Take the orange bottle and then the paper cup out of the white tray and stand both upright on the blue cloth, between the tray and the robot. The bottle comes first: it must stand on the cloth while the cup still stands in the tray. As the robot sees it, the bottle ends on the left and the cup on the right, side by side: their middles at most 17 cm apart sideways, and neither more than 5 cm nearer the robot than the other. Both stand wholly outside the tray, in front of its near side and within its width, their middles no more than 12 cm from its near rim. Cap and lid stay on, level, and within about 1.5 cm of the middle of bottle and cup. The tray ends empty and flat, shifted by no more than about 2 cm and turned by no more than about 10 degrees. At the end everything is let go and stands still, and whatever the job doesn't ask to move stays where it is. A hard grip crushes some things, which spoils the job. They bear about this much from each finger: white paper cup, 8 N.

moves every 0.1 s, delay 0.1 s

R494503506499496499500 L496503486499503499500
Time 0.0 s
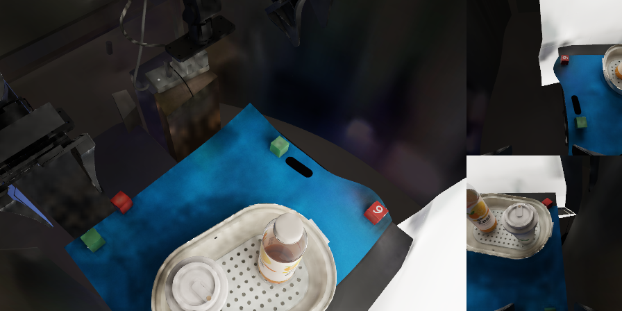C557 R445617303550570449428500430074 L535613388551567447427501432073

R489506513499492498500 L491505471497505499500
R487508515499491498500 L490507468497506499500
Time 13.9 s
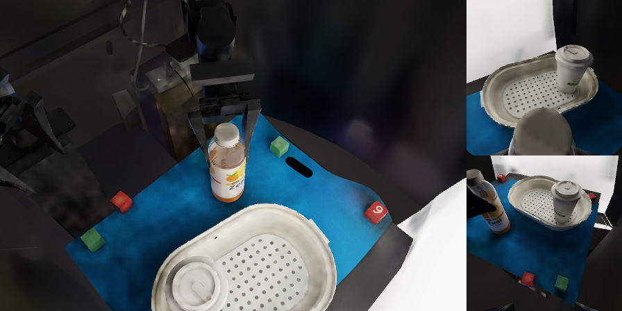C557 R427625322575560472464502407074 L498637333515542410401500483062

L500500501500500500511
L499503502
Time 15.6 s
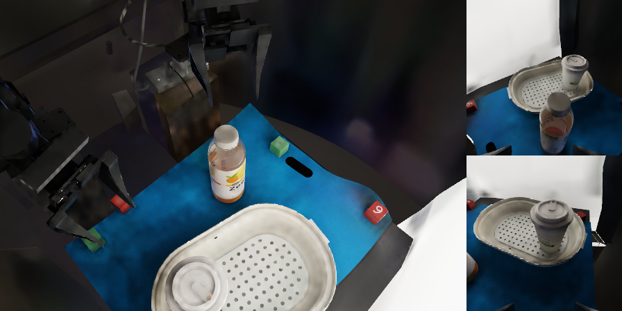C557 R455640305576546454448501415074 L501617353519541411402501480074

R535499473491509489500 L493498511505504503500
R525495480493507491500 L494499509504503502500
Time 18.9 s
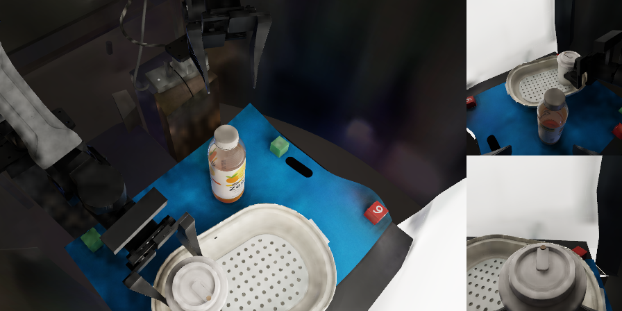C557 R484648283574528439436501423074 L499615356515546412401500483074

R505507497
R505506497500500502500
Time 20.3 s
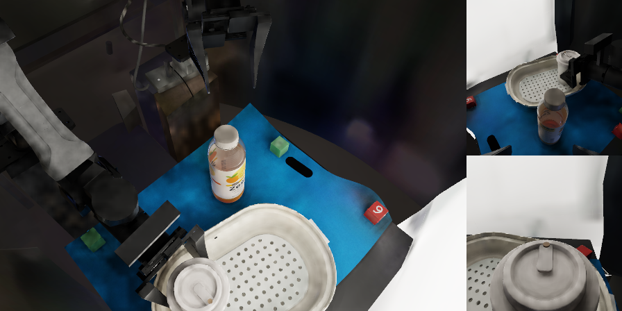C557 R487652281574529439436501423069 L499615356515546412401500483074

hold
hold
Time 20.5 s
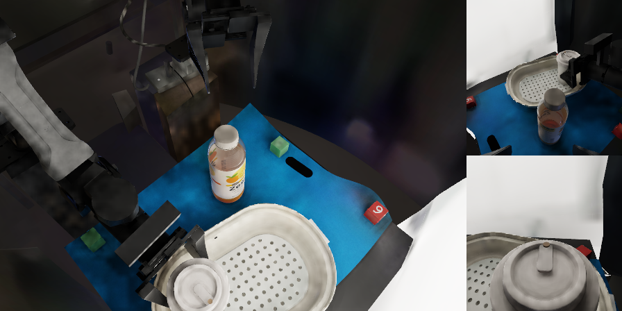C557 R487652281574529439436501423069 L499615356515546412401500483074

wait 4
R499501500501500500505
R499501500501500500505
hold
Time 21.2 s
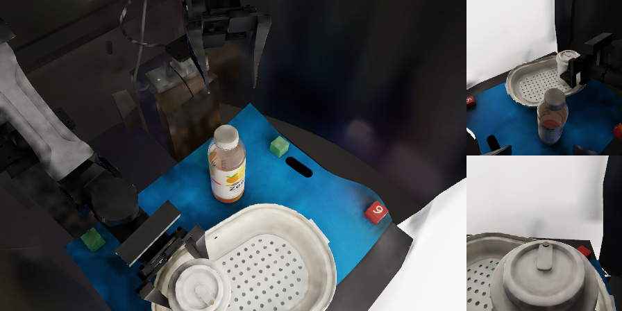C557 R488652281574529439436500423072 L499615356515546412401500483074

hold
hold
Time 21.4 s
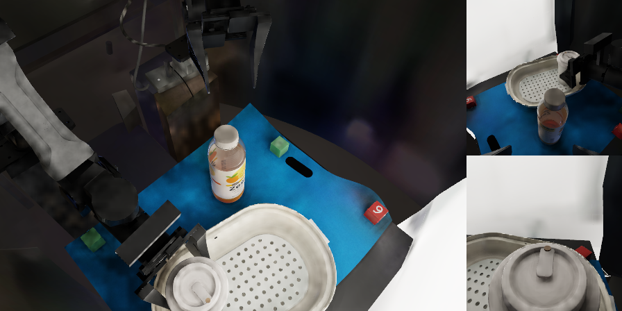C557 R488652281574529439436500423074 L499615356515546412401500483074

hold
hold
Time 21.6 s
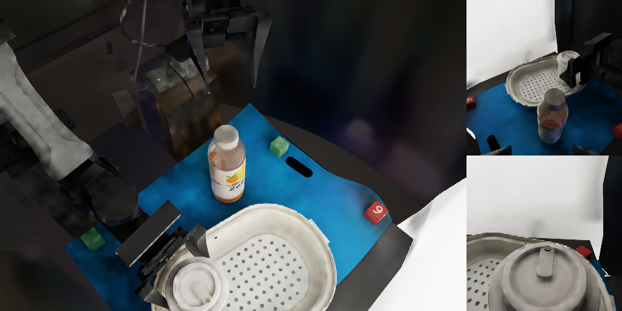C557 R488652281573529439436500423074 L499615356515546412401500483074

hold
hold
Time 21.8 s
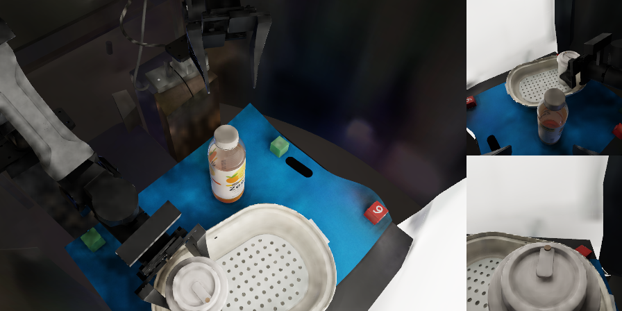C557 R487652281573530439436500423074 L499615356515545412401500483074

hold
R500500500500500500493
R500500501500500500493
hold
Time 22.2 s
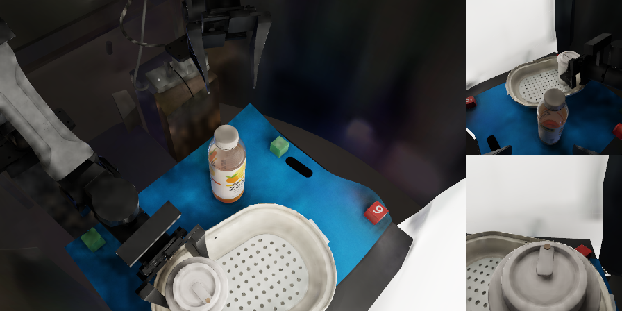C557 R487652281573530439436500423070 L499615356515545412401500483074

hold
hold
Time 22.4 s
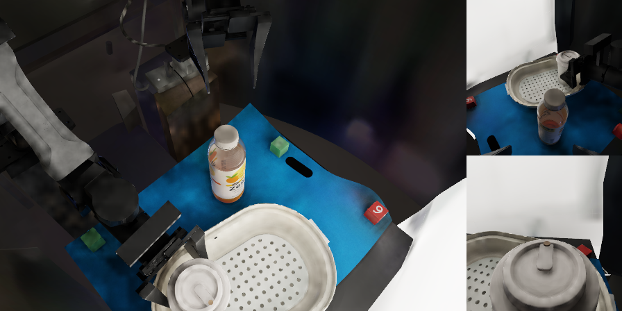C557 R487652281573530439436500423068 L499615356515545412401500483074

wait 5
R500494500
R500487500
R500475500
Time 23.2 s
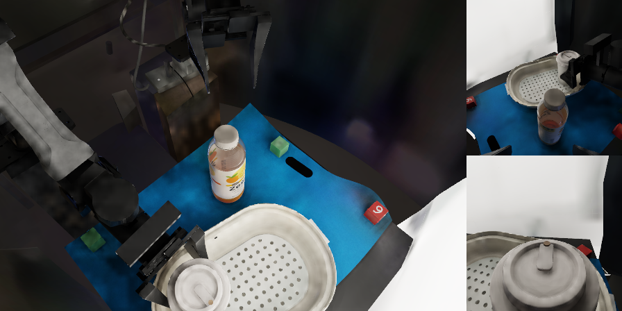C557 R487652281573530439436500423068 L499615356515545412401500483074

R500463500
R500446500
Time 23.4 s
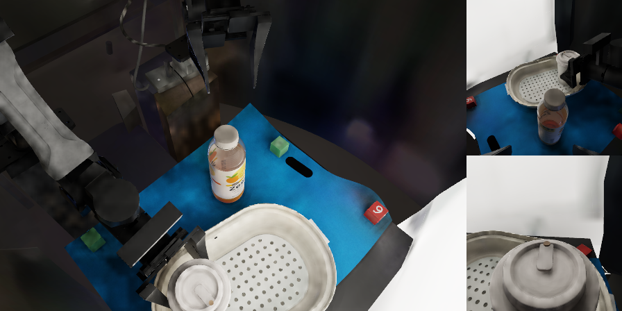C557 R487652281573532439436500423068 L499615356515545412401500483074

R501432499498500497500
R501442499497500497500
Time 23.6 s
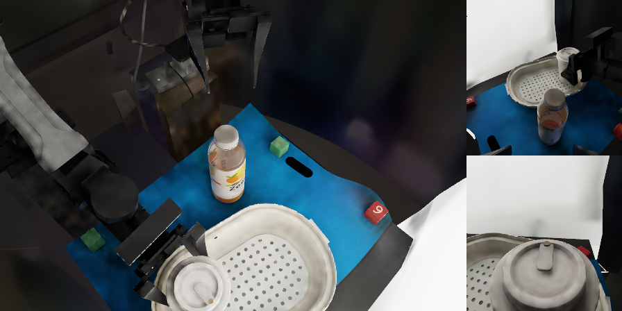C557 R487647281572533440436500423068 L499615356515545412401500483074

R500462500498500498500
R497484502
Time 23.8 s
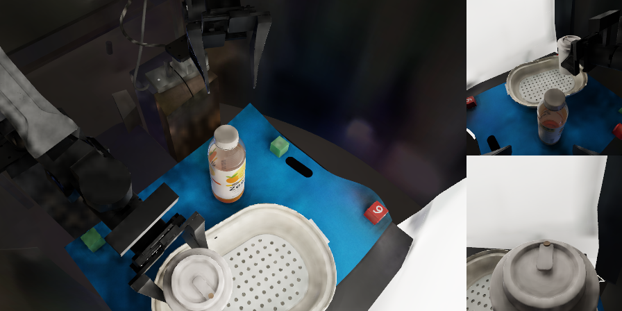C557 R488637280573529439436500423068 L499615356515545412401500483074

R496496503
R498494502
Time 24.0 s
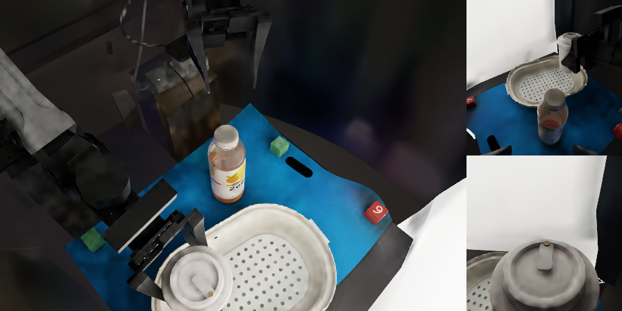C557 R488636280573531439436500423068 L499615356515545412401500483074

R499490501
R500488500
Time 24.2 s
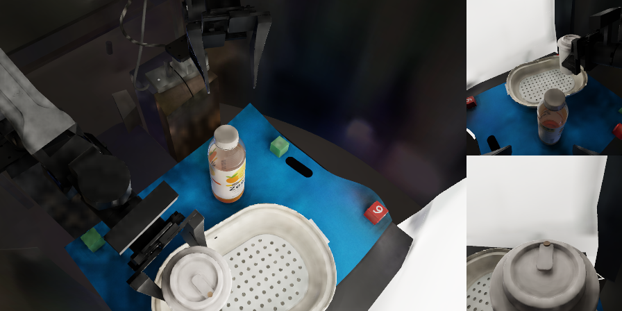C557 R488638281573533440436500423068 L499615356515545412401500483074

R500487500498500497500
R500488499498500497500
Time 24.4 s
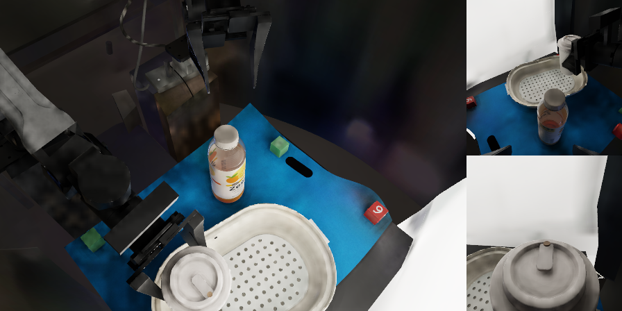C557 R487637281573533440436500423068 L499615356515545412401500483074

R501490499498500498500
R501495499
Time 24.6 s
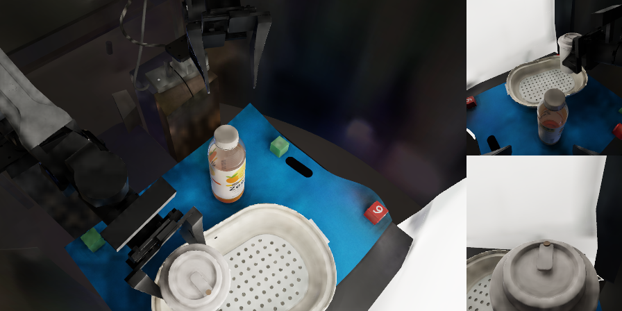C557 R487635281573531439436500423068 L499615356515545412401500483074

hold
hold
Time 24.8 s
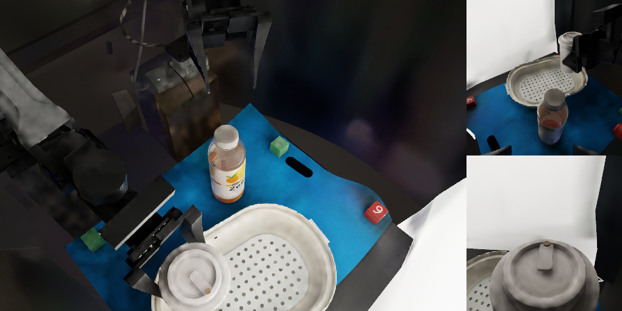C557 R487635281573531439436500423068 L499615356515545412401500483074

hold
R496490512499499499500
R491480524499498498500
R485479537499496498500
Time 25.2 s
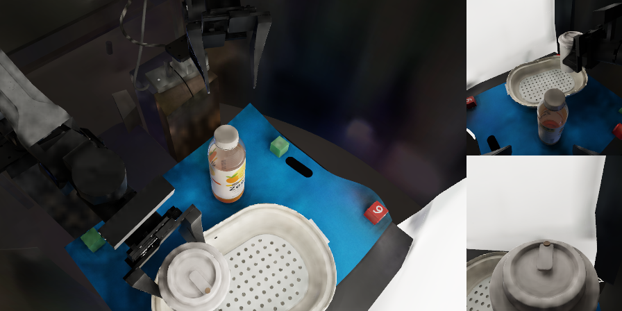C557 R487633281574530439436500423068 L499615356515545412401500483074

R482487546500495500500
R481502548503495502500
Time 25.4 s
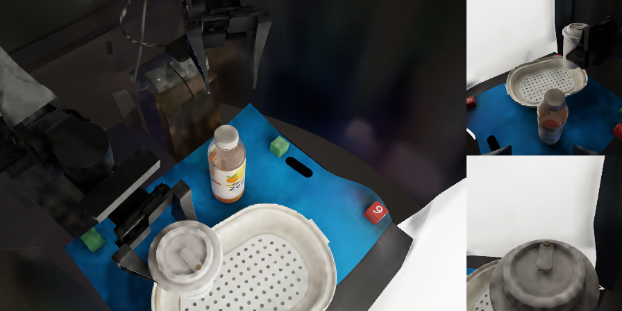C557 R486626285575525439437500422068 L499615356515545412401500483074

R485517535505497505500
R484527535506497506500
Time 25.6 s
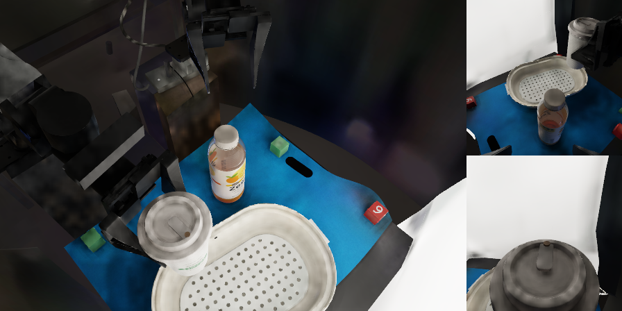C557 R483620293578521441440500420068 L499615356515545412401500483074

R482532537505497506500
R478534545505497505500
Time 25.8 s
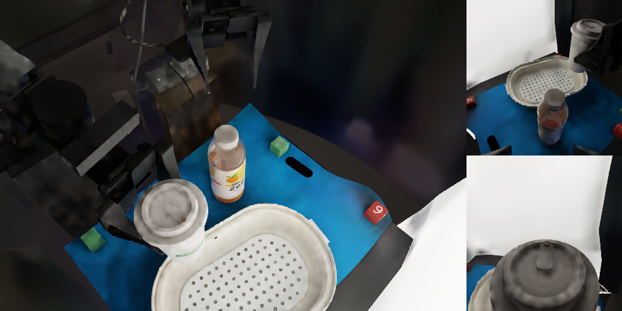C557 R481621297579522443442500419068 L499615356515545412401500483074

R483527535504498504500
R484524532503498502500
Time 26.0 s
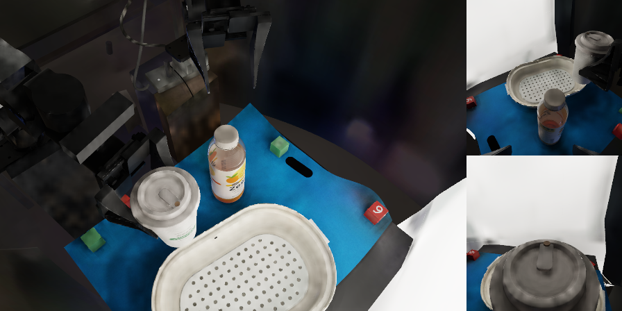C557 R478624305581524446444500417068 L499615356515545412401500483074

R483526532502499502500
R480532539502498502500
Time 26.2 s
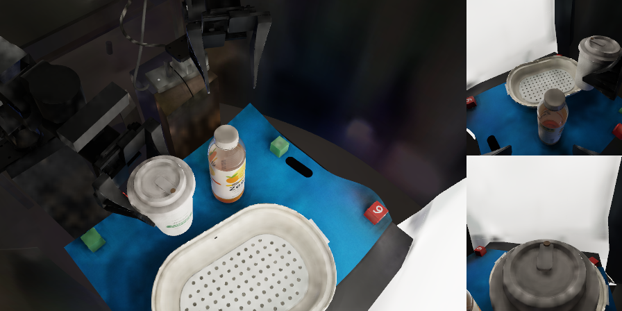C557 R476625309582523447445501416068 L499615356515545412401500483074

R486525529502499502500
R493530512
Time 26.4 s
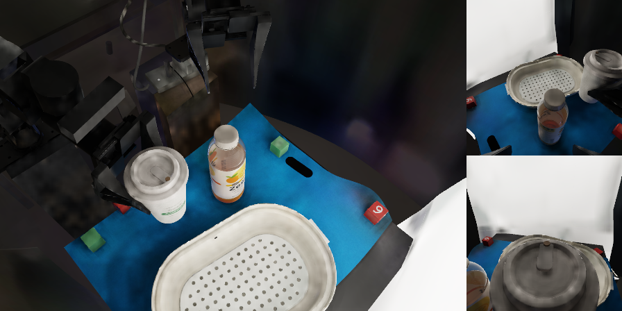C557 R472629316583525449448500415068 L499615356515545412401500483074

R498538499
R498551498
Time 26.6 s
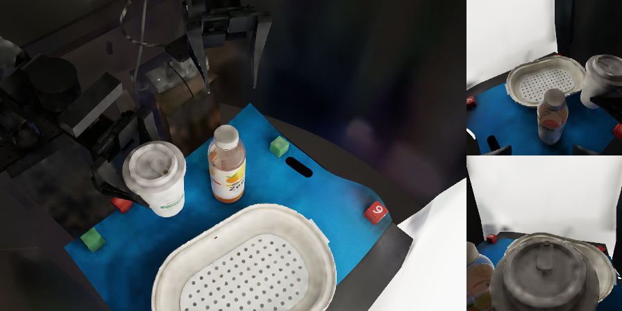C557 R472630317583523450448501415068 L499615356515545412401500483074

R498553499503501503500
R498543499
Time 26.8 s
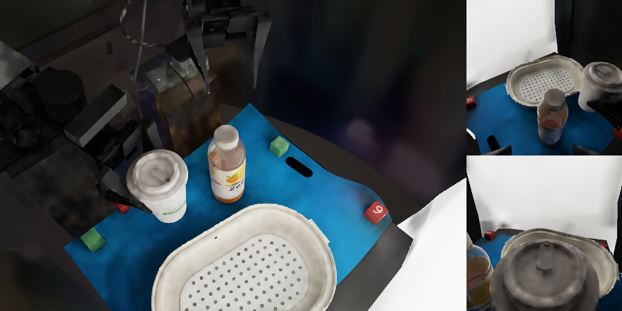C557 R472637317583525450448500415068 L499615356515545412401500483074

R499530498
R500525499
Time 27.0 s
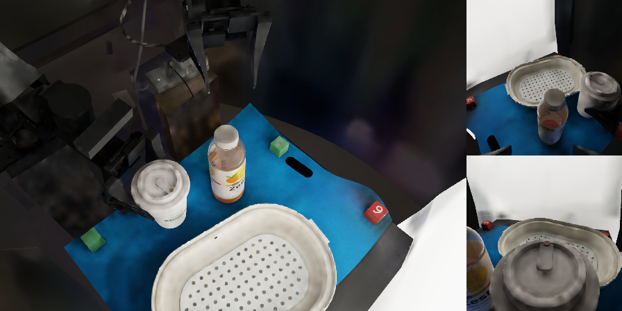C557 R472643317582526450448500415068 L499615356515545412401500483074

R498527501
R497526502
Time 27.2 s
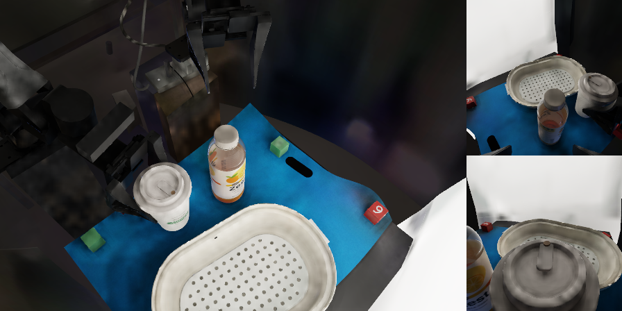C557 R472644317583524450448501415068 L499615356515545412401500483074

R497525502
R496524502
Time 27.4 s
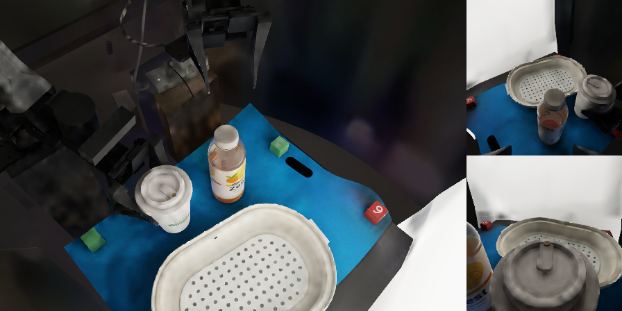C557 R473646317583524449448501415068 L499615356515545412401500483074

R495525502
R494526503502501502500
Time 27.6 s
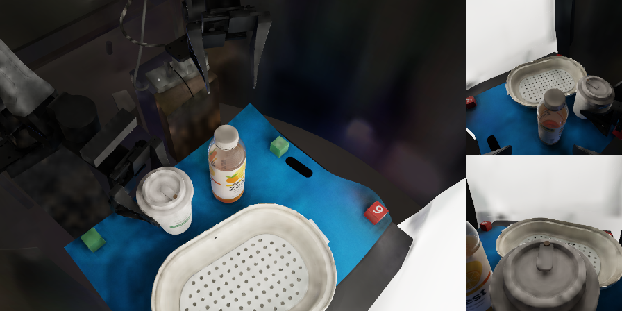C557 R473647316583523449448501415068 L499615356515545412401500483074

R494526503502501503500
R494523503503501503500
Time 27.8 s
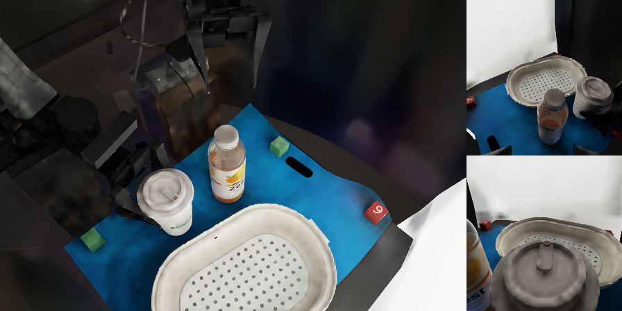C557 R473648316583522449448501415068 L499615356515545412401500483074

R493520502503501503500
R493518502503501503500
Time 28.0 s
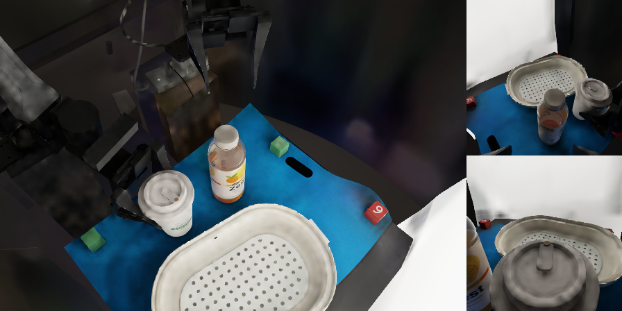C557 R473649316583522449448501415068 L499615356515545412401500483074

R493519503503501503500
R493520504503500504500
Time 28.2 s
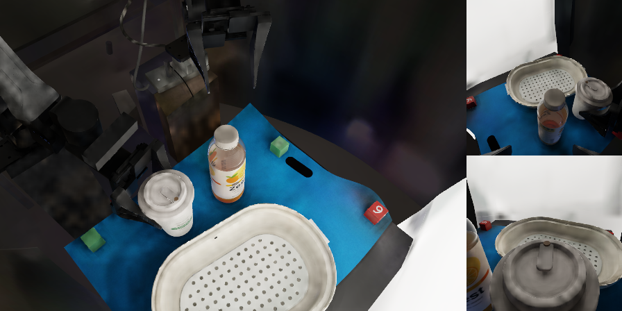C557 R473649316583522449448501415068 L499615356515545412401500483074

R493520504503500504500
R493519503503501504500
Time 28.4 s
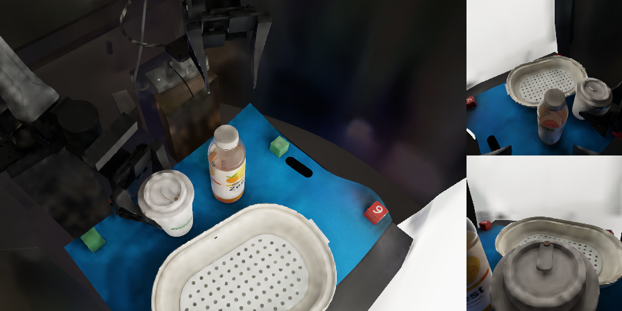C557 R473650317583522449448501415068 L499615356515545412401500483074

R496512502502500502500
R498504500
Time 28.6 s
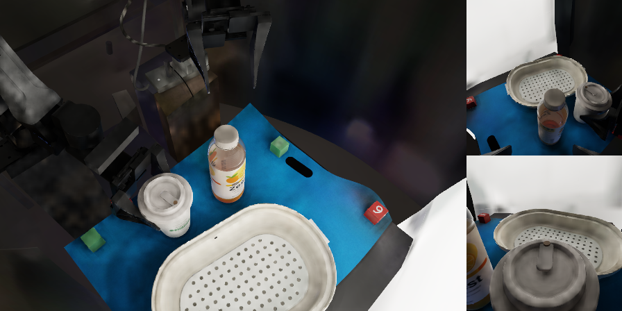C557 R472653317583526450448501415068 L499615356515545412401500483074

hold
hold
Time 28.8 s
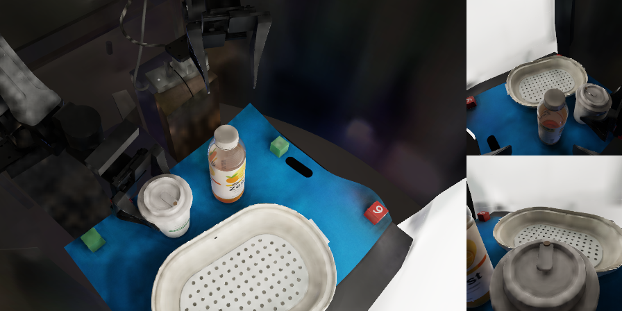C557 R472654317582526450448501415068 L499615356515545412401500483074

R500500500500500500506
R500500500500500500506
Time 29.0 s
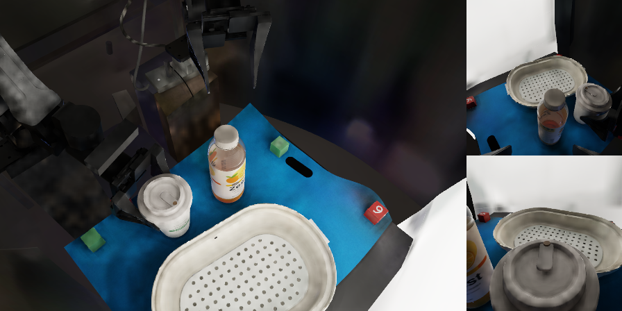C557 R472654317583525450448501415069 L499615356515545412401500483074

R500501500500500500505
hold
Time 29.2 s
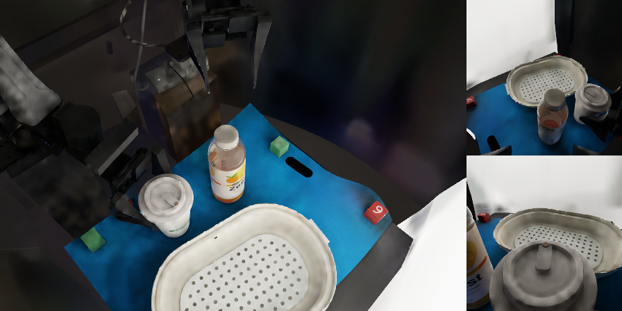C557 R472653317583525450448501415074 L499615356515545412401500483074

hold
R499502500
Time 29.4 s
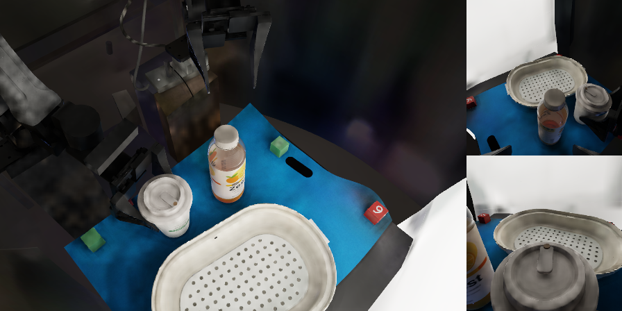C557 R472653317583525449448501415074 L499615356515545412401500483074

R495502503
R490503506501500501500
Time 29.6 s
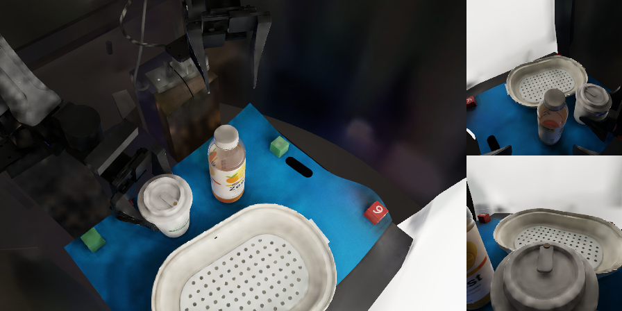C557 R472654317583525450448501415074 L499615356515545412401500483074

R486502509
R484497511
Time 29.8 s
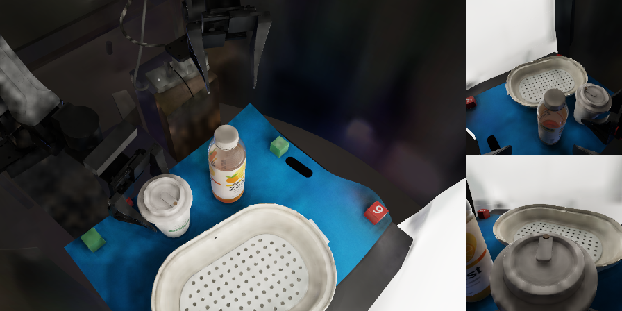C557 R470656318582527450448501415074 L499615356515545412401500483074

R480486514497499496500
R478480516496499494500
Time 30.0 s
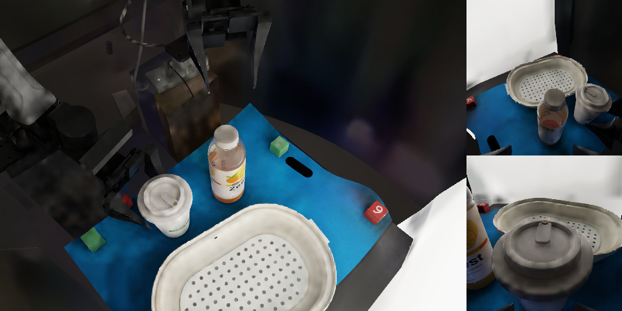C557 R466657320582529450447501415074 L499615356515545412401500483074

R483480513496499494500
R485466512493499488500
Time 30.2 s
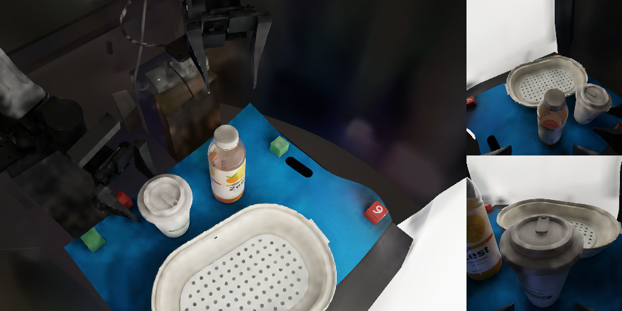C557 R462655323582526450448501415074 L499615356515545412401500483074

R484455513490499484500
R488462511492499487500
